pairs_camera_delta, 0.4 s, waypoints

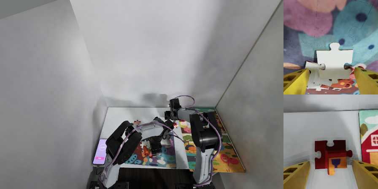R 235 169 962, 5 24 97, 100 -1 -5, 67. L 74 337 794, -11 72 69, 16 70 -70, 71. Camera 821, -3 -71 -71

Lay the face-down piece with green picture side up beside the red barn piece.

R: position x=-1 y=+0 z=+0 rotation rx=-0.1 ry=-0.3 rz=-0.1 grip=-1 | L: position x=-2 y=+3 z=-1 rotation rx=-0.2 ry=-0.3 rz=+0.5 grip=-35
